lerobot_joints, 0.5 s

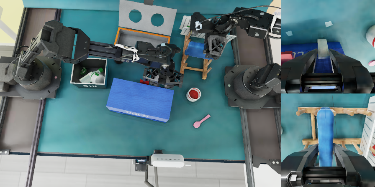R joints -32 -21 44 4 59 -25, 120 -249 131, 2 14 -99, 99 -14 0, 26. L joints -1 41 -28 -5 73 -80, -27 -82 66, -9 -8 -99, -17 -98 10, 22. Camera -277 6 836, 27 0 -96, 4 -100 1
{"right_j1.pos": -32.4, "right_j2.pos": -21.0, "right_j3.pos": 44.0, "right_j4.pos": 3.6, "right_j5.pos": 59.4, "right_j6.pos": -25.3, "right_grip.pos": 40, "left_j1.pos": -0.9, "left_j2.pos": 41.2, "left_j3.pos": -28.4, "left_j4.pos": -5.1, "left_j5.pos": 72.7, "left_j6.pos": -79.6, "left_grip.pos": 34}

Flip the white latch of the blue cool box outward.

{"right_j1.pos": -32.5, "right_j2.pos": -16.6, "right_j3.pos": 48.0, "right_j4.pos": 3.9, "right_j5.pos": 51.5, "right_j6.pos": -26.0, "right_grip.pos": 14, "left_j1.pos": 5.1, "left_j2.pos": 45.8, "left_j3.pos": -32.1, "left_j4.pos": -14.6, "left_j5.pos": 75.2, "left_j6.pos": -71.0, "left_grip.pos": 15}
